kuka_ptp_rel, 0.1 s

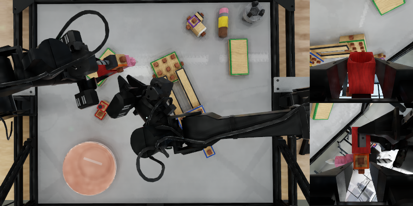R joints 10 114 83 1 56 83, 60 72 210, 74 60 -30, -17 60 78, 27. L joints 18 72 49 -30 0 2, 94 142 168, 17 -60 -78, 97 26 1, 38. Camera -5 -6 716, 1 1 -100, -1 -100 -1

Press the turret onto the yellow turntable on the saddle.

R: PTP_REL {A1 -0.24, A2 0.07, A3 -0.03, A4 0.28, A5 -0.13, A6 -0.59}
R: GRIP(28.0)
L: GRIP(0.0)
